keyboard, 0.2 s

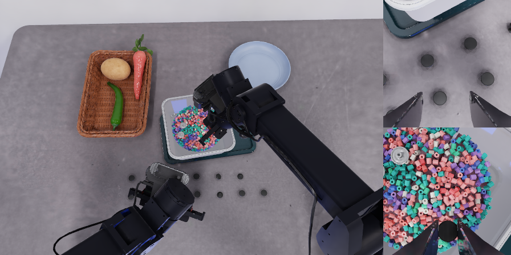R 58 672 308, -27 93 27, 70 0 71, 15. L -45 691 129, 19 85 49, 94 -1 -34, 38. Camera 774, 0 92 40, 100 0 0

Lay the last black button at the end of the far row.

R> d30 r6 s31 e2 x15 L> a11 r10 s11 k1 q2 j1 z5
